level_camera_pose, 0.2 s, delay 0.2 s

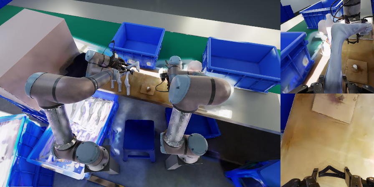R 234 1021 702, 3 100 -3, -4 3 100, 51. L -106 870 789, 78 60 18, 9 18 -98, 36. Camera 1066, -1 85 53, 100 1 0
R558755425503600497496503600051 L474718447578560518509518402036

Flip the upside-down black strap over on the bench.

R539750422477596487450500587042 L474717447578560518509518402020
